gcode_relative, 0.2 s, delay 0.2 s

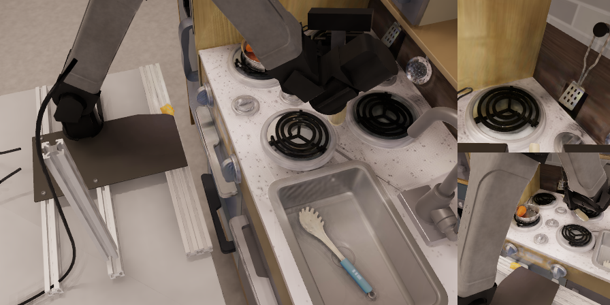R 480 -34 130, 61 75 -26, 79 -57 21, 8. Camera 101 -533 675, 17 56 -81, 96 -29 0

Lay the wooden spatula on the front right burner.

G91 G1 X-17.2 Y-13.8 Z1.3 A0.3 B3.5 C-5.6 S0.0
